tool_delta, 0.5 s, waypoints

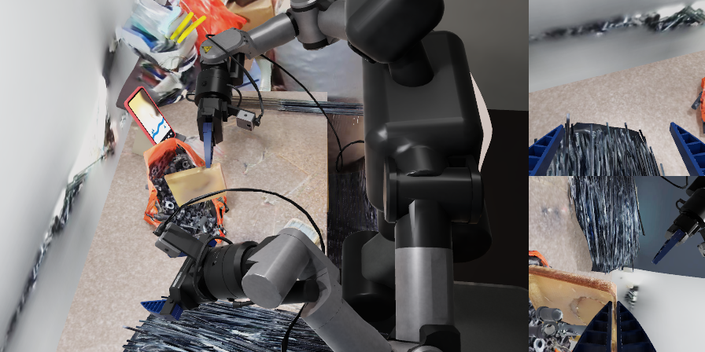R -139 944 890, -1 25 -97, 1 -97 -25, 4. L -194 898 560, -76 58 29, 34 -2 94, 102. Camera 1133, -1 74 67, 100 1 0

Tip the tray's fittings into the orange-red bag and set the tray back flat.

R502492484481493502496
